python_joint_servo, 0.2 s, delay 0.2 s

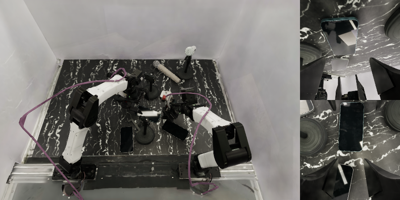R joints 12 80 40 -11 -41 -39, 285 -145 92, 31 74 -60, 92 -38 1, 53. L joints -37 128 107 -61 9 -102, 344 -29 74, 2 -22 -98, 90 -42 11, 90. Camera -177 -42 939, 54 -3 -84, -2 -100 2
right.servo_j([0.215, 1.388, 0.691, -0.188, -0.718, -0.674])
right.gripper.move(0.053)
left.servo_j([-0.641, 2.231, 1.866, -1.061, 0.160, -1.784])
left.gripper.move(0.090)

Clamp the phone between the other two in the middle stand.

right.servo_j([0.217, 1.370, 0.691, -0.183, -0.713, -0.675])
right.gripper.move(0.052)
left.servo_j([-0.641, 2.251, 1.876, -1.111, 0.146, -1.791])
left.gripper.move(0.091)
